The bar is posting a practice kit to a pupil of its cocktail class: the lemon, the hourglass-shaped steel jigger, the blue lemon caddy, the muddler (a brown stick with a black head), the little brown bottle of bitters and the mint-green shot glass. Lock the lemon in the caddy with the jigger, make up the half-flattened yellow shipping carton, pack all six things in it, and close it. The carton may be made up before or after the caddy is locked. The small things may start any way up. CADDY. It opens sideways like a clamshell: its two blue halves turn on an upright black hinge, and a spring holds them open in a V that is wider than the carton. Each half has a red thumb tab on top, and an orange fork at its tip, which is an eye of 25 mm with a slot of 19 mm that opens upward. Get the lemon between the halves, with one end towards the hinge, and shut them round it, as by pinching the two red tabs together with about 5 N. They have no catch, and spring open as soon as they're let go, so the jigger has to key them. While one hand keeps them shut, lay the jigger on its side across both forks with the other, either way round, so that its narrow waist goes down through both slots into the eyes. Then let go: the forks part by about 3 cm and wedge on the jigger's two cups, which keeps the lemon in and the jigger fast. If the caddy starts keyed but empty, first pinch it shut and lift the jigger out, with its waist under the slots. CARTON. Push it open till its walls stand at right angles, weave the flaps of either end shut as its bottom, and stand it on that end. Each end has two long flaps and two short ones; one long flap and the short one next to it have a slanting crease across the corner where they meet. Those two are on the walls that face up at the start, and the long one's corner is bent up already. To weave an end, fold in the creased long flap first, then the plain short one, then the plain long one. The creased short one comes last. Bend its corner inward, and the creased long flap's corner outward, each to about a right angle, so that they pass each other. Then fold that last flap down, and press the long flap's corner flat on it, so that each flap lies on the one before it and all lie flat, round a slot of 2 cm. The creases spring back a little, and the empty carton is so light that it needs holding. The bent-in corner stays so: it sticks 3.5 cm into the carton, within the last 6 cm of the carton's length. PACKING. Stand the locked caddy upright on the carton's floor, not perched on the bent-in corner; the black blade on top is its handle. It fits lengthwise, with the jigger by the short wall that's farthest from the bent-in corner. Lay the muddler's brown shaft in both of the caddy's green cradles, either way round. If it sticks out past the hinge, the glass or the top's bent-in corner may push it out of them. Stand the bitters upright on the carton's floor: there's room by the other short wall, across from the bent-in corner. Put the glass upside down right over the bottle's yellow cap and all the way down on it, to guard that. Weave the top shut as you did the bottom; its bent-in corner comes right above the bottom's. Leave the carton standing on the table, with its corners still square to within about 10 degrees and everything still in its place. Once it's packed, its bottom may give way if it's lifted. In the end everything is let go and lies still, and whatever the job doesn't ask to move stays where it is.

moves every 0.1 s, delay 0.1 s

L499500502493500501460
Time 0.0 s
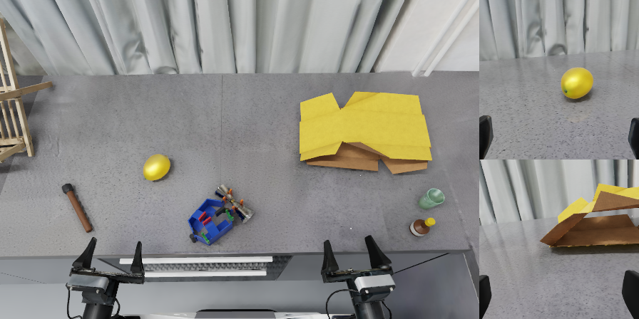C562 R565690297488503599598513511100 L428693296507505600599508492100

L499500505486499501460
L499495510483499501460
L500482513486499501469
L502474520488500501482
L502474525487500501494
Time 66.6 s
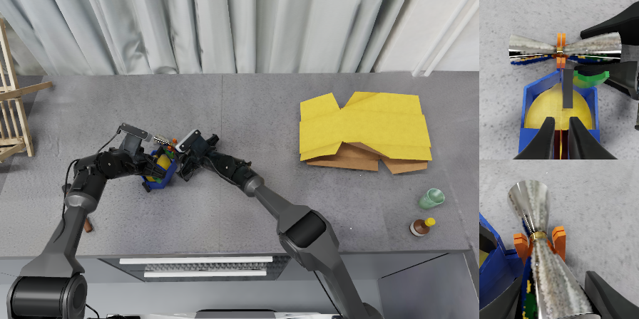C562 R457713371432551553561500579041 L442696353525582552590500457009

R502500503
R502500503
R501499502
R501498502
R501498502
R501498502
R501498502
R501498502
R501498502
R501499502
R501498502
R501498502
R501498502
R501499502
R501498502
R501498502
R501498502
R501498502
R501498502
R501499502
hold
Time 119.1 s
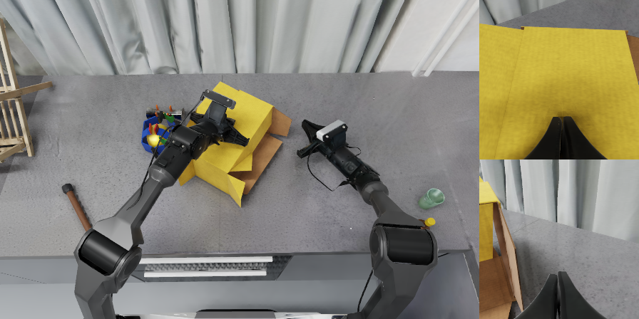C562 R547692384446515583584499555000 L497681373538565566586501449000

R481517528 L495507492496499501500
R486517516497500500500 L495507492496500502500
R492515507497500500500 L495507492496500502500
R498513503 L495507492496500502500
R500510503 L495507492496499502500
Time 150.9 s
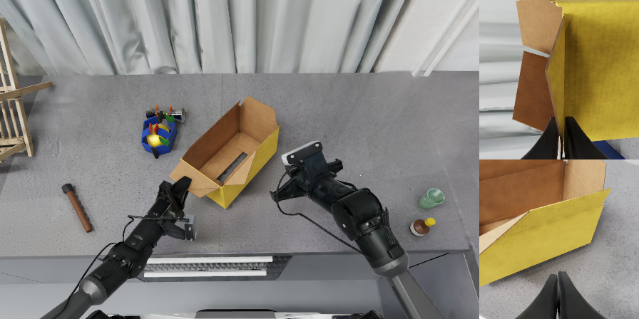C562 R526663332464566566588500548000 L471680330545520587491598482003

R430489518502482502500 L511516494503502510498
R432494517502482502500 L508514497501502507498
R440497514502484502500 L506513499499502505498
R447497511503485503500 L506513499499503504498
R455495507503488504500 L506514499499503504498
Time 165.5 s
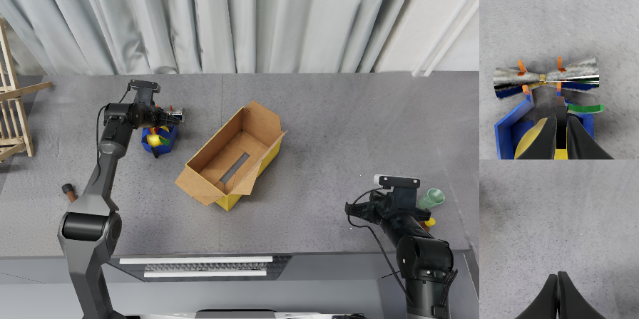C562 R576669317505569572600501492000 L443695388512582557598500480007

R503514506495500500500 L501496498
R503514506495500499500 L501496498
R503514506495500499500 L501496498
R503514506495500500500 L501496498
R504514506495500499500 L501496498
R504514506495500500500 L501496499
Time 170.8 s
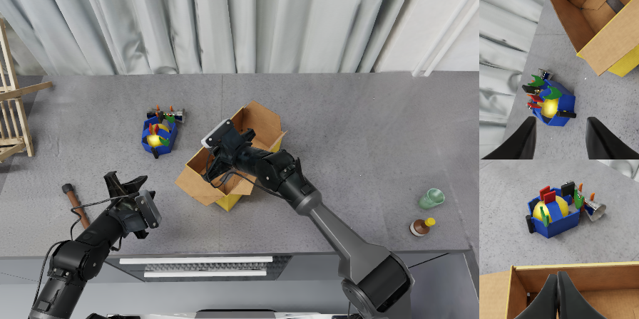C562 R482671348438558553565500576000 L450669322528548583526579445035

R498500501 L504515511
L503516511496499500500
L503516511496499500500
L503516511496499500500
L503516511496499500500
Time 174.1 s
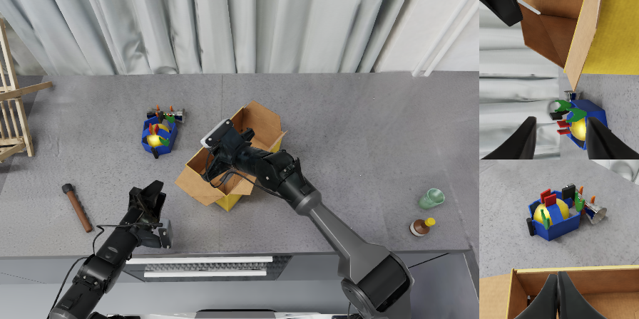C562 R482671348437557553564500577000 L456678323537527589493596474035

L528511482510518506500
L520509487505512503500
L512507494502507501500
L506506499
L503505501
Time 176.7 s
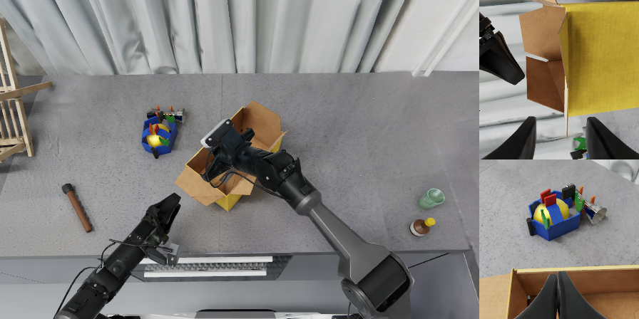C562 R482671348437557553564500577000 L465680317553519583482598489035

L501504502
L501504501
L500503501
L500503501
L500503502
L500503502
L500503501
L500503501
L500503501
L500503502
L500503502
L500503501
L500503501
L500503502
L500503502
L500503501
L500503501
L502505503498501500500
L504507504497502499500
L503506503497501499500
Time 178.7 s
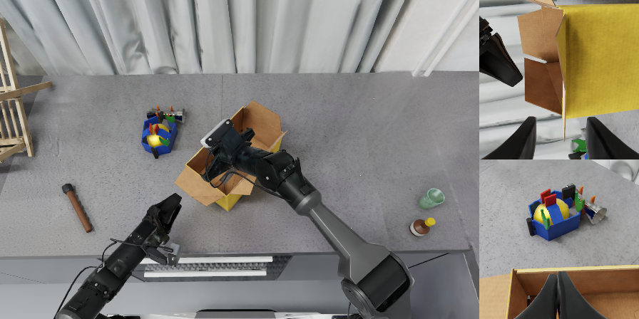C562 R482671348437557553564500577000 L466681317554520582482598488035

L501503503
L499501503
L499501503
L499501503
L499501503
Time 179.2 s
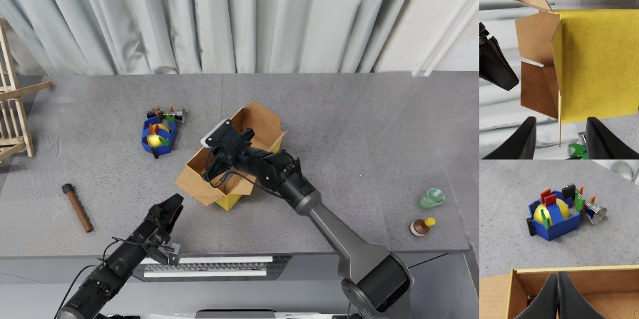C562 R482671348437557553564500577000 L467682317554520581482598487035

L499501503
L499501503
L499501503
L499501503
L499501503
L499501503
L499501503
L499500503
L499499502
L499498502
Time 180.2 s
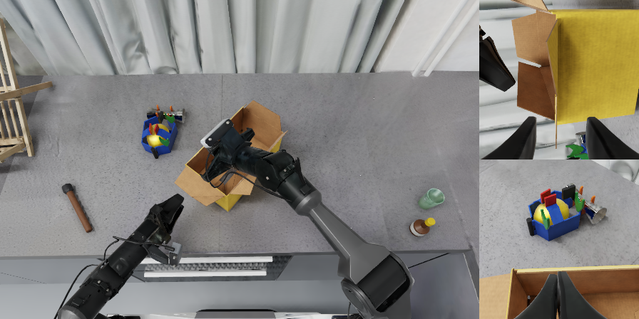C562 R482671348437557553564500577000 L467683318554521581482597486035

L499498502
L500498501
L500497501
L499497501
L499498501
L499498501
L500497501
L499497501
L499498502
R500508500 L502495504502500499500
R500516499499499499500 L504493506504500499500
R499520500 L505493508504499499500
R499519501 L506493507504499499500
R499518503 L510495512504499499500
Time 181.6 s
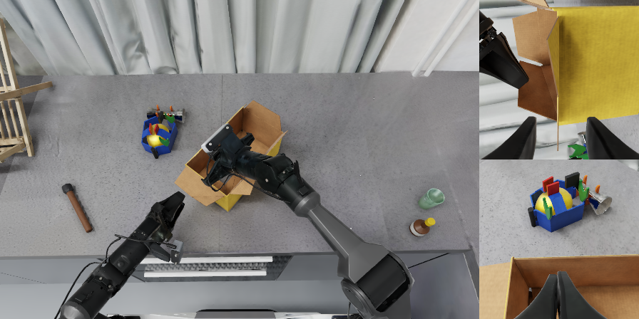C562 R482676347437559551564501577000 L467683320554520582482598488035

R499516503 L512496515503500498500
R499513502 L512496516503500498500
R499507502 L511494513503501498500
R499502502 L510493511503501499500
R499499501 L509493509503501499500
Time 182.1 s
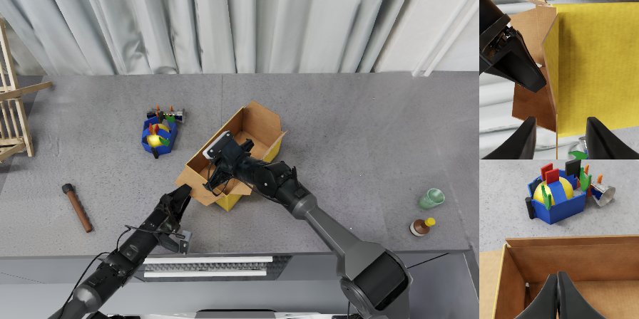C562 R482683347437559551564501577000 L471684325553520582482598488035

L508492507504501498500
L507492506504501498500
L507491506504501498500
L507491506503501498500
L506490504503501498470
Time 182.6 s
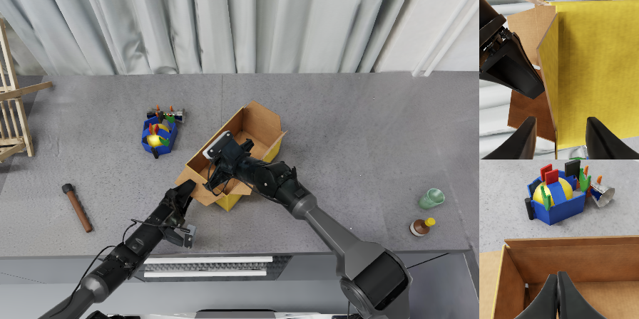C562 R482682348437558551564501577000 L473685329553520582482598488035

L504490501503501499470
L503490499504501499484
L503490499503501499500
L502491499503501499500
L502491499503501499500
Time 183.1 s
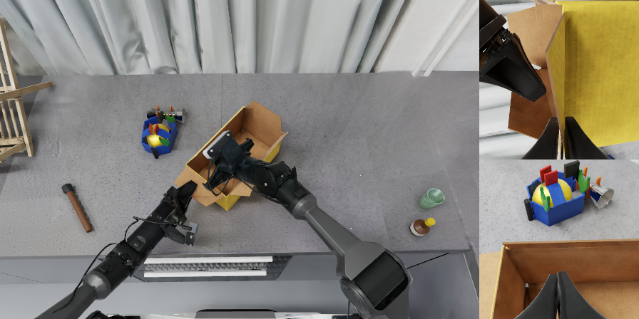C562 R482682348437558552564500577000 L474685330553519582482598488003

L502491499503501498500
L502491499503501498496
L502491499503500498500
L502491499503500499500
L502491498503501499498
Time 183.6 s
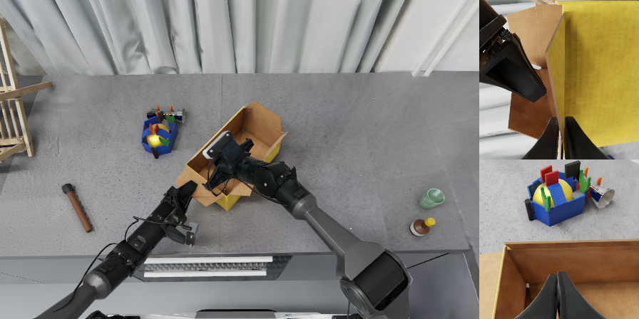C562 R482682348437558552564500577000 L474685330553519583483598488003

L502491498503501499498
L502491498503501499498
L502491498503501499498
L502491498503501499498
L502491498503501499498
L502491498503501499498
L502491498503501499498
L502492498503501499498
L501492499
L501493499
L500493499
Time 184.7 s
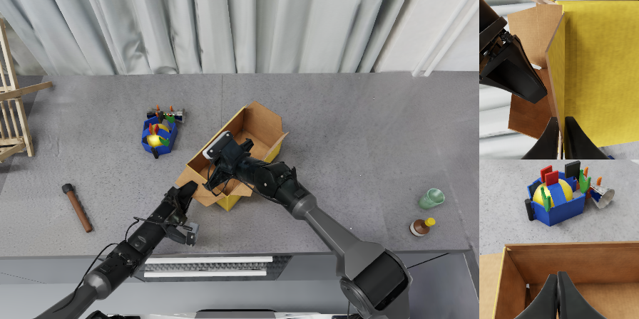C562 R482682348437558552564500577000 L474684329554519582482598489003

L500492499
L500493499
L500493499
L501493499
L501493499
L500493499
L500493499
L500493500
L500493500
L500493499
L500493499
L500494500
L500494500
L500494500
L500494499
R497496504 L500493500
R495492507501501501500 L500494500
R491488510 L500495500
R488486510 L500495500
R487486510 L500495500
R486485510501500500500 L500495500
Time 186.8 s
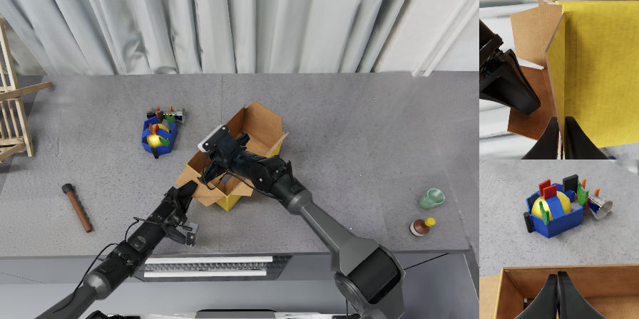C562 R479679351437557553564500577000 L474684329554518582483598490003

R485486511 L500495500
R484487512 L500495500
R483490513 L500495499
R483493513 L501496499
R484497512502501501500 L501496499
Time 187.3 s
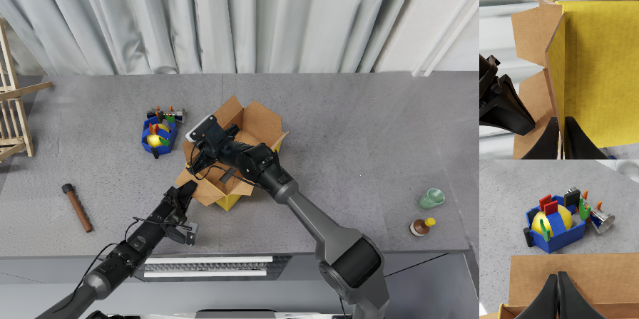C562 R471677356437557553564500577000 L474684330553518583483598490003

R485500510 L501495499
R487504509 L501496499
R487506508 L501496499
R492503506 L501495499
R495499504 L501495499
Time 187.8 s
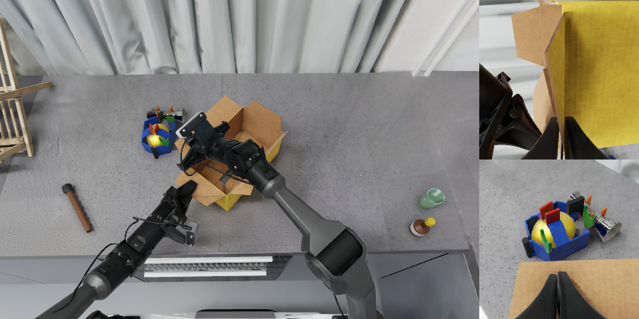C562 R466680359437557553565501576000 L474684330553518583484598489003

R498496502 L501495499
R500494501 L501495499
R500495501 L501495499
R500495501 L501495499
R500494501 L501495499
R500494501 L501495499
R500495501 L501495499
R500495501 L501496499
R500495501 L501496499
R501495501 L501496499
R500495501 L501496499
R500495501 L501496499
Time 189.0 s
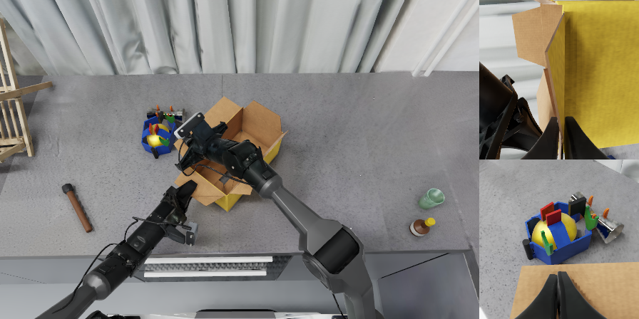C562 R465680360437556553565501576000 L474684330553518583484598489003

R501495501 L501497499
R501496501 L501497499
R501496501 L501497499
R501496501 L501497499
R501496501 L501497499
R501496501 L501497500
R501496501 L501498500
R501497501 L501498500
R500497501 L501498500
R500497500 L501498500
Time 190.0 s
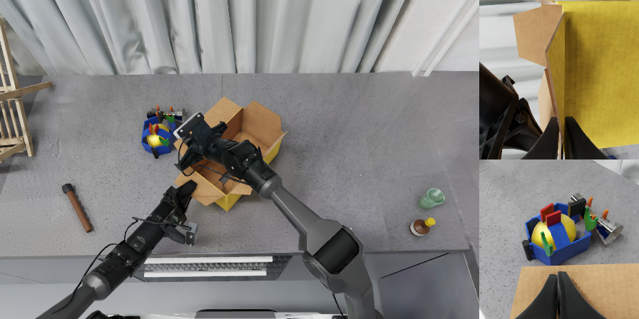C562 R465680360437556554565500576000 L474684329553518583484598490003

R500497500 L501498500
R500497500 L501498500
R501497500 L501498500
R501497501 L501498500
R501498500 L501498500
R500488499 L501498500
R500477498500499500500
R511465494498501499500
R522457490497504497500
R545465482495509495500 L499503501497499499528
R565470477494514494500 L499503501497499499528
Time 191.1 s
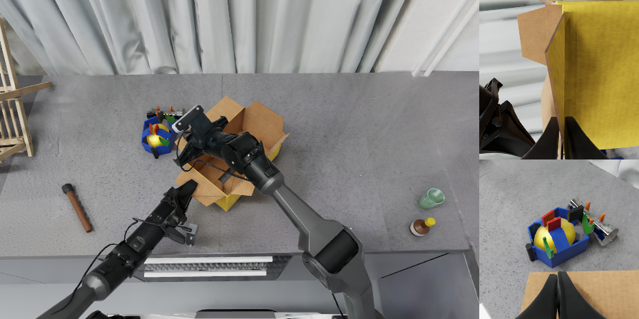C562 R468672358439560553566500575000 L474682329554516582482598493007

R578477475494517495500 L497507497494499497518
R582485476495519495500 L494512493489500496500
R583490477496521495500 L489512488486500494500
R583492477497521496500 L484514485484499493500
R583496478498521496500 L481513485483497493500
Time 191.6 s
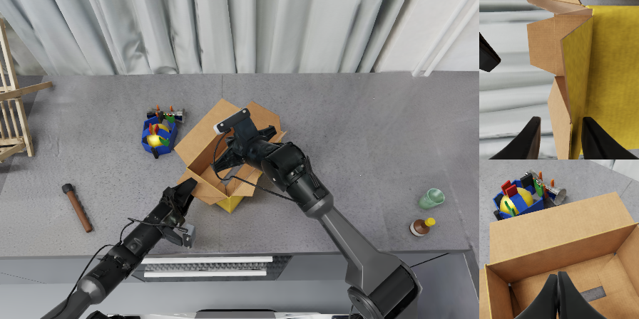C562 R498662347457566561582500558000 L474679327557515580490599489029

R583500478498520496500 L480512486483496494500
R583512478496519495500 L480509489484494496495
R583522477494517495500 L479506492486493498495
R582531477493516495500 L479495498491491499500
R580536476492516495500 L479482504495489500500
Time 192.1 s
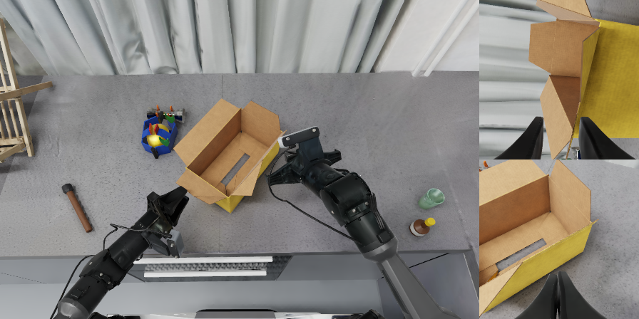C562 R532661335475568569594500534000 L470676320558520579499597477025

R575537476491517496500 L480471517493486494500
R573536477491518497500 L480467527490483489500
R564532480492517498500 L472484542483470489500
R555528482493516499500 L462503554478457492500
R544524485494513499500 L459507561479455489500
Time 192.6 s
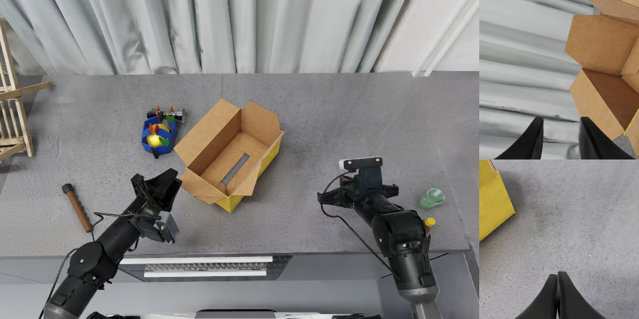C562 R562669324494571570600500509000 L467658326549517585514595473025

R537522487494512500500 L458501561483457485500
R530520491494510500500 L466501548484467486500
R526519493494509500500 L472505537483474489500
R517517497494505500500 L473511531480478491500
R509517500494502501500 L473515530478480491500
